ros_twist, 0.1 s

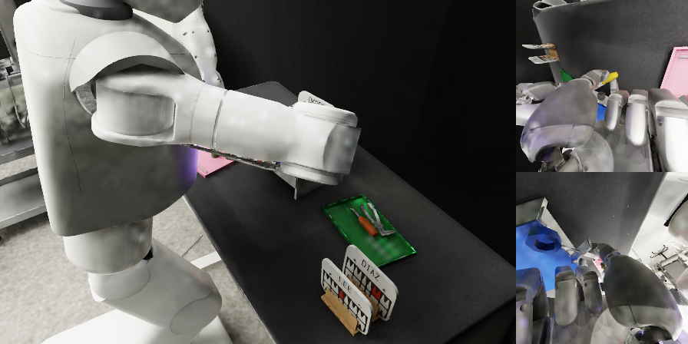R 366 -34 113, -9 8 -99, -77 -63 2, 15, tips -47 -81 194, -45 -104 194, -30 -74 98, -9 -79 96, 11 -86 85. L 289 55 108, -31 -49 -82, 65 52 -56, 9, tips -45 86 191, -46 105 194, -25 80 101, -5 81 94, 14 86 83. Camera -126 -782 819, 40 66 -63, 86 -52 0

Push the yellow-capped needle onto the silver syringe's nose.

right_twist: {linear: {x: 0.000, y: 0.000, z: 0.000}, angular: {x: 0.00, y: 0.00, z: 0.00}}
right_gripper: {position: 0.000}
right_thumb: {thumb_x: 0.000, thumb_y: 0.000, thumb_z: 0.000}
right_index: {index_x: 0.000, index_y: 0.000, index_z: 0.000}
right_middle: {middle_x: 0.000, middle_y: 0.000, middle_z: 0.000}
right_ring: {ring_x: 0.000, ring_y: 0.000, ring_z: 0.000}
right_little: {little_x: 0.000, little_y: 0.000, little_z: 0.000}
left_twist: {linear: {x: 0.000, y: 0.000, z: 0.000}, angular: {x: 0.00, y: 0.00, z: 0.00}}
left_gripper: {position: 0.004}
left_thumb: {thumb_x: 0.000, thumb_y: 0.000, thumb_z: 0.000}
left_index: {index_x: 0.000, index_y: 0.000, index_z: 0.000}
left_middle: {middle_x: 0.000, middle_y: 0.000, middle_z: 0.000}
left_ring: {ring_x: 0.000, ring_y: 0.000, ring_z: 0.000}
left_little: {little_x: 0.000, little_y: 0.000, little_z: 0.000}
